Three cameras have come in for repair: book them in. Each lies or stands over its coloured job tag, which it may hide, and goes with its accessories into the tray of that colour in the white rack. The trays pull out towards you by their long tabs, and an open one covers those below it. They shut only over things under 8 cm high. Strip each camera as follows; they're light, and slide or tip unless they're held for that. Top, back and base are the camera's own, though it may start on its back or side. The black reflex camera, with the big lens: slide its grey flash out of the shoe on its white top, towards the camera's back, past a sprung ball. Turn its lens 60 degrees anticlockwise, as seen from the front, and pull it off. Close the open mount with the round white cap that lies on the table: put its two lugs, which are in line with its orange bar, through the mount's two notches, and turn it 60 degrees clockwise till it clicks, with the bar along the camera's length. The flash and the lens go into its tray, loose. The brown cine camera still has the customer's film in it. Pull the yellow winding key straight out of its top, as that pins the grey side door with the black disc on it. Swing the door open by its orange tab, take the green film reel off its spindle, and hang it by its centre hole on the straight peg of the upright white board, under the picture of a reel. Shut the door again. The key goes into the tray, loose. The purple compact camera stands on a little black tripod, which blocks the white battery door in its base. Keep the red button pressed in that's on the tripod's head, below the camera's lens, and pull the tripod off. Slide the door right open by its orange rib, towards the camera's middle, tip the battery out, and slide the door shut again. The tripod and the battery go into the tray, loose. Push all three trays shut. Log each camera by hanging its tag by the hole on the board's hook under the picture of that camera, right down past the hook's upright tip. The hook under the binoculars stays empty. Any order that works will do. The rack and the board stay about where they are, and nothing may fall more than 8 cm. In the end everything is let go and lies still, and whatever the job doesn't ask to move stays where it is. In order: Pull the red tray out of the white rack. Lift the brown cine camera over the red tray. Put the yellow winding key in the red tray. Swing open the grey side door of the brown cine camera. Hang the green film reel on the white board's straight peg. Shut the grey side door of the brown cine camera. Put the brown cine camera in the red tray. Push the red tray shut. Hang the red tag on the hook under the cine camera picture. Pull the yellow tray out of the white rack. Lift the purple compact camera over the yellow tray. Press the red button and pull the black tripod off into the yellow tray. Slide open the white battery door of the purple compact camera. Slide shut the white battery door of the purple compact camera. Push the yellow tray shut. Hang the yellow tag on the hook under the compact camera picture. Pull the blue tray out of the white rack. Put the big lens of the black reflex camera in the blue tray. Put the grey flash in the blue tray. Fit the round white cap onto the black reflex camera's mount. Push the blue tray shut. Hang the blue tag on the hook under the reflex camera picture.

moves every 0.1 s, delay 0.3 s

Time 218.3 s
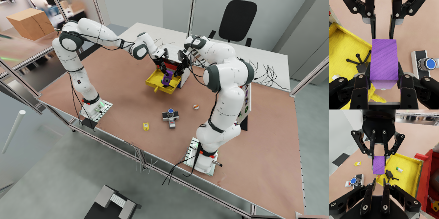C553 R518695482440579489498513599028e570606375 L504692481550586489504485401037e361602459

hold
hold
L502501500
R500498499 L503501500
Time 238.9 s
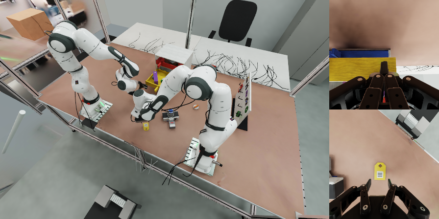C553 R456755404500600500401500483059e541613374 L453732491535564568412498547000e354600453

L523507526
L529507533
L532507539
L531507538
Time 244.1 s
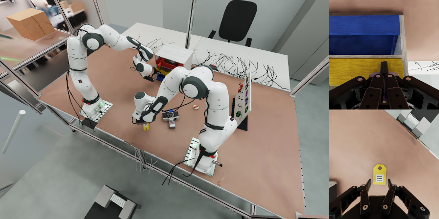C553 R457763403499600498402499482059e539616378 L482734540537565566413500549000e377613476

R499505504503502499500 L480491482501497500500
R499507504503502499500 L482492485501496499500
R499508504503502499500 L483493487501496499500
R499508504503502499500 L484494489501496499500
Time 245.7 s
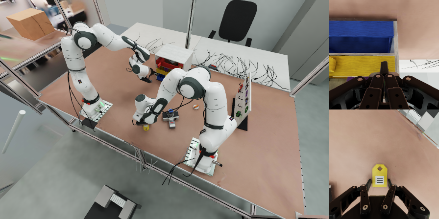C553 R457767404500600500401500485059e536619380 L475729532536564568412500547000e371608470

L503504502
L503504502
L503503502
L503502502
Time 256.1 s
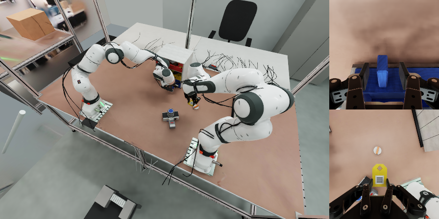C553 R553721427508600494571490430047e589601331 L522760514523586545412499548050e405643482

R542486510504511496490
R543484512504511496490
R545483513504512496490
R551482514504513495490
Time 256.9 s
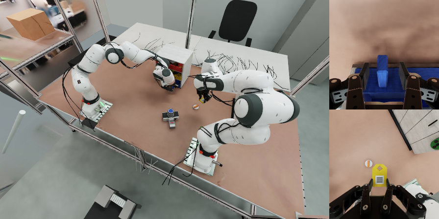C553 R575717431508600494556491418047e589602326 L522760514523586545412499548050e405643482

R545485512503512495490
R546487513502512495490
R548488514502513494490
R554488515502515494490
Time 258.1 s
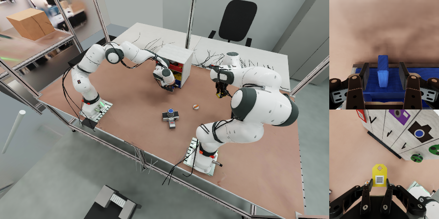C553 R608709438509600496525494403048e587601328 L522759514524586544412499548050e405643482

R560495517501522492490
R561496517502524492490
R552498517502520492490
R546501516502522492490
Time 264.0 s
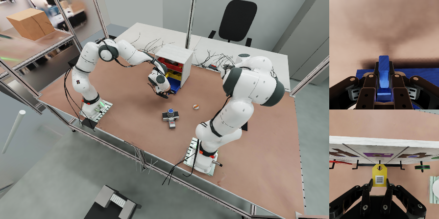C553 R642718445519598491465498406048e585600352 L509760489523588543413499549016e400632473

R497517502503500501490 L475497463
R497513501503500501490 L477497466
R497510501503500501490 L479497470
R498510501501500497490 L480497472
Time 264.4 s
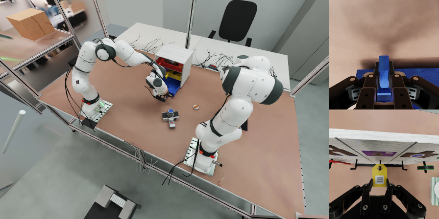C553 R642721446519598491466498406048e585600354 L504760481523588543413499549016e399629470

R499511500499500492490 L481497473502498498490
R500513500498500487490 L484497479502498498490
R500514501497500485490 L487496485502498498490
R500515501497500485490 L490496490502498498490
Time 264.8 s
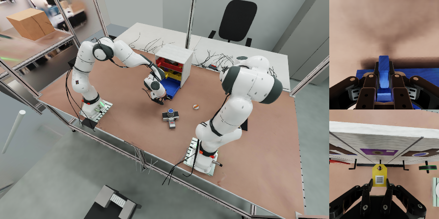C553 R642723446521597491466498406048e585600356 L500760473522588542413499549016e398627468

R500515501496499485490 L492496493502498498490
R501514500495499485490 L492496494502498498490
R501513499495499485490 L492496494502498498490
R502513498494500486490 L493496495
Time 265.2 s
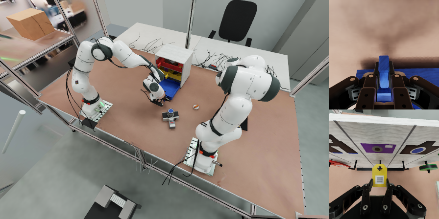C553 R643725445536592486465500406048e584601358 L499760470522588542413499549016e397626466

R503512498494500486490 L494496497
R504512498494500485490 L496496501
R504511499494500485490 L498496505
R503511499494500485490 L499497508
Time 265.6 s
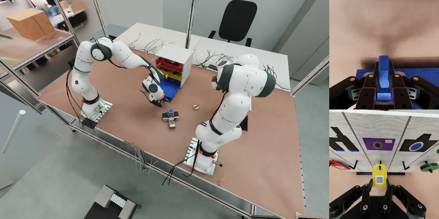C553 R644727445551584482466501406048e582602363 L497760468523587543413499549016e397625465

R503511499493500485490 L500497508
R502510500495500489490 L500497508
R501508500497500494490 L500497508
R500506501 L500497508
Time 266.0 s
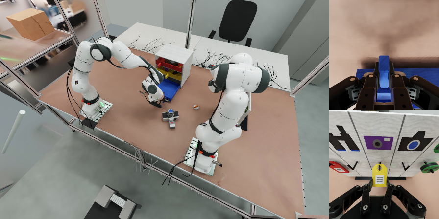C553 R645729444563574478466501406048e580603369 L497760467523587543413499548016e396625464

R500504500 L500497508
R499503499 L500497508
R499504498 L500497508
R499504498 L500497508
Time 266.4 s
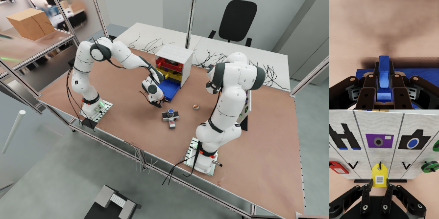C553 R646730445569568475466501406048e579605374 L497760467523587544412500548016e396625464

R499504498 L500497508
R499504497 L500497508
R500503497 L500497508
R500503498 L500497508
R500502499 L500497508
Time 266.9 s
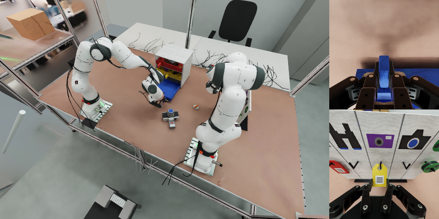C553 R646731445569568475466500406048e579605374 L497760467523587544412500548016e396625464

R499502499 L500497508
R499502500 L500497508
R499501500 L500497508
R499501500 L500497508
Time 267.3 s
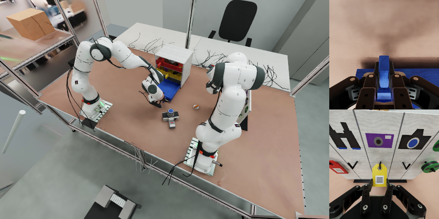C553 R646731444569568475465500406048e579605374 L497760467523587544412500548016e396625464

L500497508
L500497508
L500497508
R499501501500500500519 L500497508
R499501501500500500519 L500497508
R499501501500500500519 L500497508
R499500500500500500514 L500497508
L500497508
L500497508
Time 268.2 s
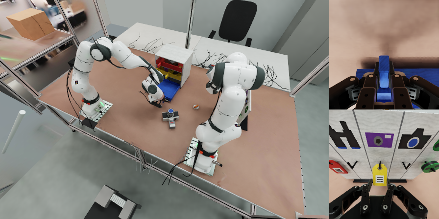C553 R646731444569568475466500406059e579605374 L497760467523587544412500548016e396625464

L500497508
L500497508
L500497508
L500497508
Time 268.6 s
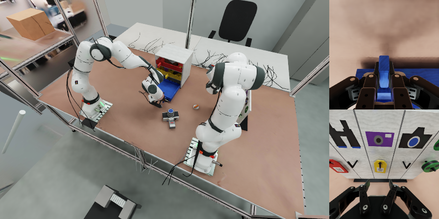C553 R646732445569568475466500406066e579605374 L497760467523587544412500548016e396625464

L500497508
R490489503 L500497508501500500530
R480479507 L500497508501500500530
R470469511 L500497508501500500530
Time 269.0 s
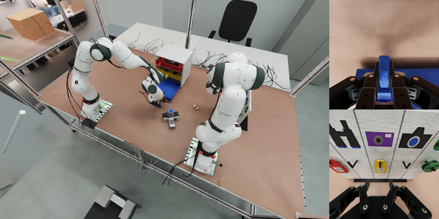C553 R646732445569568475466500406066e579605374 L497760467523587544412500548016e396625464

R463461513 L501498504500501500519
R456463510501500507500 L503502497499502500506
R453468505501498514500 L503506493
R450476498500497517500 L502501490
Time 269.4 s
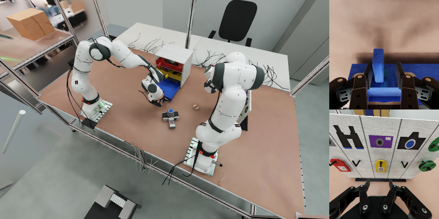C553 R642728446571566475467500406066e578604373 L496758470523586546411499546043e395624464

R449480493500496517500 L501495487
R447485489499496516500 L499488485
R457491487499497512500 L499488489
R455493486499497511506 L496484490
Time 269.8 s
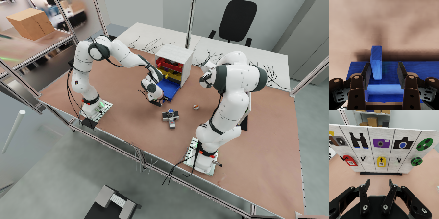C553 R630720450566572478468500405066e577602366 L496757469523586546412499547046e395623464

R453495485499497512506 L493481491
R447495484499496513506 L491479490
R457494486498496511500 L491483492499499503500
R456494485499496510500 L492489494498499503500
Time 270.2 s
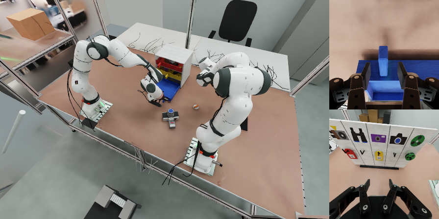C553 R618717448560578480471498404069e577600359 L496754466526586545413501549046e393621463

R453495484499497511500 L493495497498499504500
R448495483499496512500 L494500498498499504500
R457495485499497510500 L495502499498499504500
R456495484499497510500 L496502498498499504500
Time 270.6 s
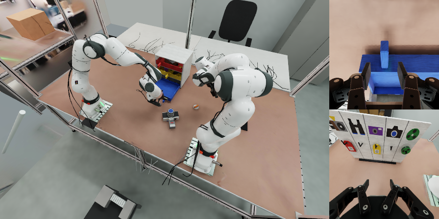C553 R606717446555582482473497404072e577600355 L495749464527585546413501549046e390619462

R454496483499497510500 L498501498498500503500
R448496482499497511500
R458496485499497509500
R456496484499497509507
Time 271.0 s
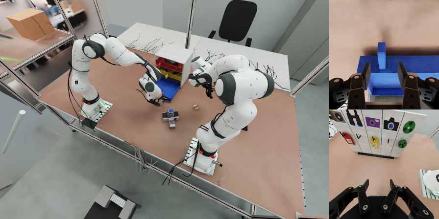C553 R595717444550585484476496403072e577599351 L494749464524586545412500548046e390618462

R454497483500498510507 L502499500
R448497482500498511507 L502499500
R458497485500498509500 L502499500
R457497485501498509500
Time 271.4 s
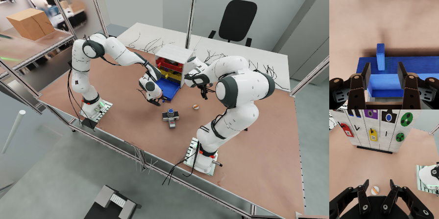C553 R582717441545588485479494402079e576599348 L494749464523587544412499548046e390618462

R454498484501498510500
R447499483501498511500
R456499486501499509500
R455500486502499510500
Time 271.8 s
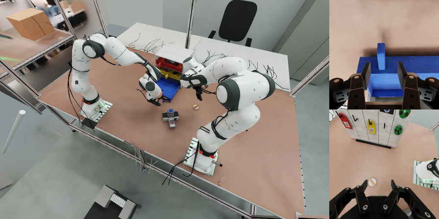C553 R572717439542590486482493402079e576599346 L494749464523587544412499548046e390618462

R453501486502499510500
R448501485502498511500
R457500486502499510500
R456500486502498510506
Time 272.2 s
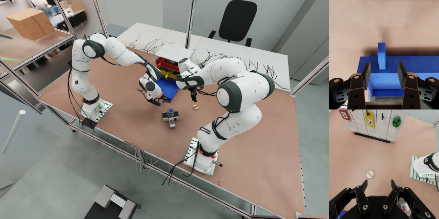C553 R561718436537592488485493401079e575599345 L494749464524587544412499548046e390618462

R453501485502498511506
R448502484502498512506
R457500486501499510500
R457501486501498510500
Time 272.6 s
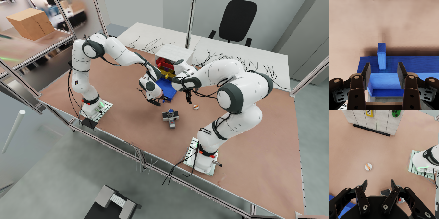C553 R549719433533594490488494401082e575599344 L494749464524587544412499548046e390618462

R454503486502498511500
R448505485502498513500
R458504487501498511500
R459506487501498511500
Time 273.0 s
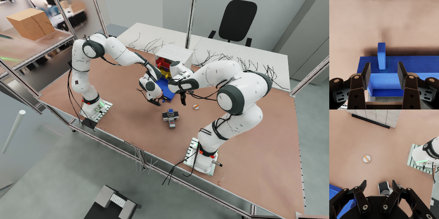C553 R536721430526596492491495401085e574599344 L494749464524587544412499548046e390618462

R460507488502498511500
R459508488502498512500
R462508488501498511500
R468506490500498510500
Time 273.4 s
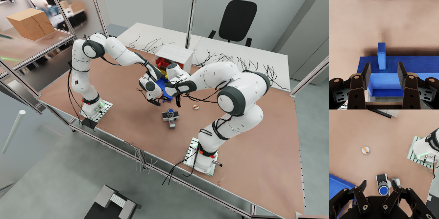C553 R527723427520598495494496400085e574599343 L494749464524587544412499548046e390618462

R473507492500498510500
R477508494501498510500
R480508495501497509500
R482508495500497509500
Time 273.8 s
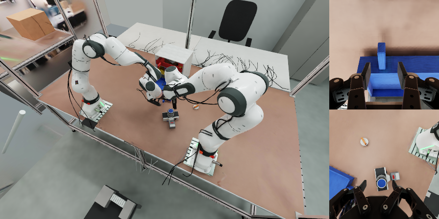C553 R518725425512599498497498400085e573599343 L494749464523587544412499548046e390618462

R483507495500496509500
R483506496500496509500
R483506496500496508500
R485504497499497507500
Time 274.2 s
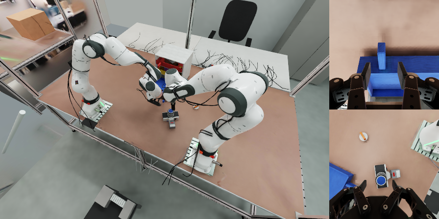C553 R516728424508600500498500400085e573599343 L494749464523587544412499548046e390618462

R487502497499498506500
R488500498499498506500
R489500499499498505500
R489499498498498505500
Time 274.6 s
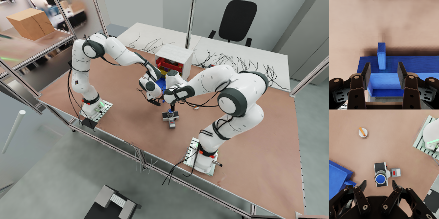C553 R514730423505600501500501400085e573599343 L494749464523587544412499548046e390618462

R490499498498498505500
R492499499499499504500
R495500501
R498500501
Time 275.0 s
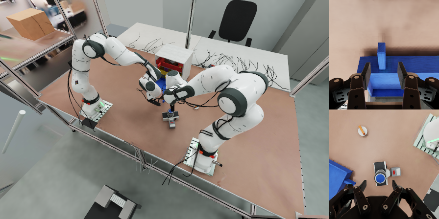C553 R513730423503600501501501400085e573599343 L494749464523587544412499548046e390618462

hold
hold
hold
hold
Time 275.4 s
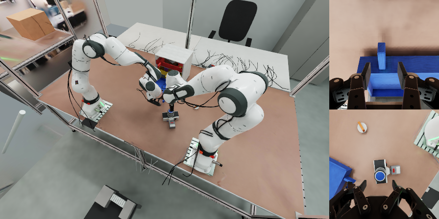C553 R511730423500600501501501400085e573599343 L494749464523587544412499548046e390618462

hold
R499512500
R499524501500499500500
R499534500
R500539500
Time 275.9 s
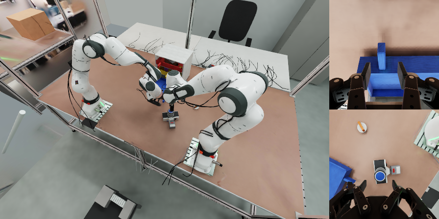C553 R511730423500600501501501400085e573599344 L494749464523587544412499548046e390618462

R500538500
R500535500
R500526501
R501517501
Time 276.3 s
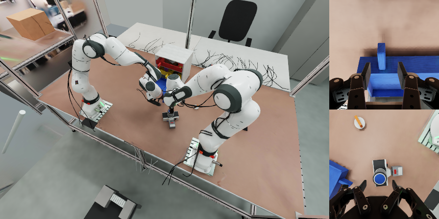C553 R511739423499600501502501400085e569599349 L494749464523587544412499548046e390618462

R501509501
R501503502
R501499502
R502498502
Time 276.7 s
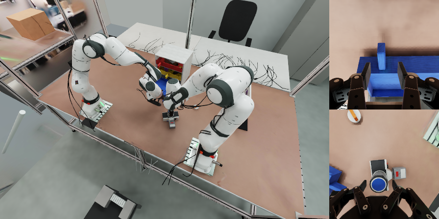C553 R510747423499600500502500400085e565600355 L494749464523587544412499548046e390618462

R502498502
R502499502
R502499502
R502499502
R502499502
R501499501
R501499501500499499460
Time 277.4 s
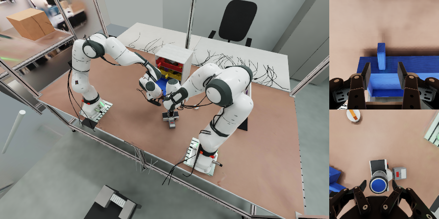C553 R510748423499600500502500400085e564601356 L494749464523587544412499548046e390618462

R500499500500500499460
R500499500500500499460
R500499500500500500460
R500499500500501500460
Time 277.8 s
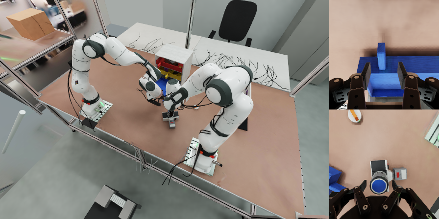C553 R511748423500600500503500400068e564601356 L494749464523587544412499548046e390618462

R500499500500501500460
R500499500500501500460
hold
hold
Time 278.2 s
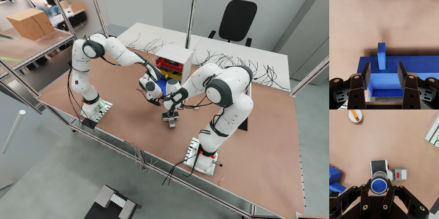C553 R511748423500600500503500400058e564601356 L494749464523587544412499548046e390618462

hold
hold
R500494500
R500489500
R500475500
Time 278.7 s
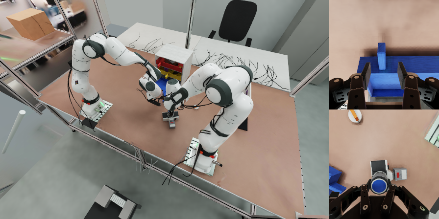C553 R511748423500600500503500400058e564601356 L494749464523587544412499548046e390618462

R499462500
R499448500
R498438501
R498450499
